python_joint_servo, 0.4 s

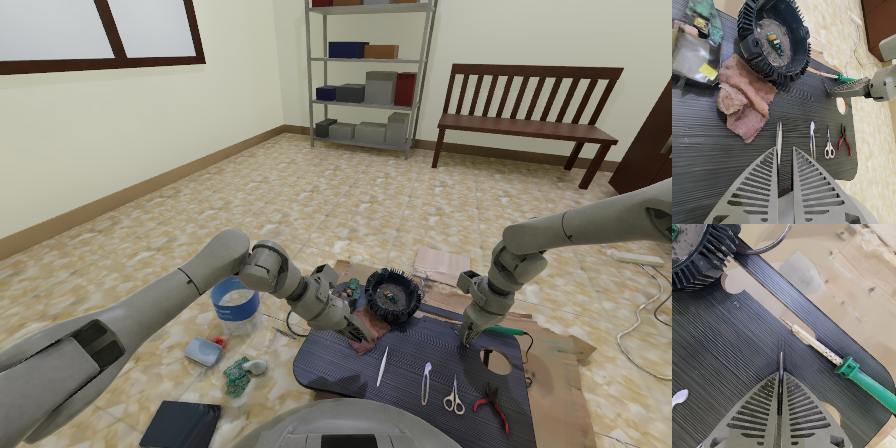R joints 45 -42 -143 -70 111 -41 4, 513 -360 18, 9 3 -100, 33 -94 0, 3. L joints 13 35 46 -89 -114 65 32, 456 -48 113, 6 -62 -78, -32 -76 57, 18. Base. Camera 36 26 728, 84 -1 -54, -1 -100 1
right.servo_j([0.783, -0.737, -2.492, -1.223, 1.941, -0.712, 0.064])
right.gripper.move(0.003)
left.servo_j([0.230, 0.616, 0.809, -1.556, -1.982, 1.137, 0.558])
left.gripper.move(0.018)
base.move(0.000, 0.000, 0.000)

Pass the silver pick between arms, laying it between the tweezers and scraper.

right.servo_j([0.838, -0.762, -2.493, -1.271, 1.946, -0.740, 0.047])
right.gripper.move(0.000)
